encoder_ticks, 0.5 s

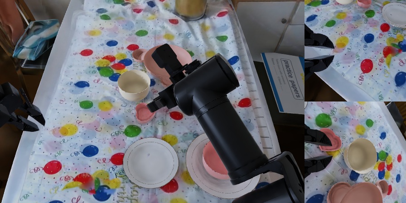R joints -38 -38 28 -97 -10 69 54, 551 -214 39, 32 48 -82, 74 -67 -11, 24. L joints -41 42 -40 -101 -24 -17 -84, 458 114 70, 11 -38 -92, -55 75 -38, 16. Camera 16 -203 699, 64 0 -77, 0 -100 0
1611,1619,2370,943,1934,2836,2666,24,1576,2522,1595,902,1771,1857,1094,16

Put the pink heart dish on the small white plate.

1615,1633,2369,954,1938,2833,2653,25,1576,2522,1595,902,1771,1857,1094,17
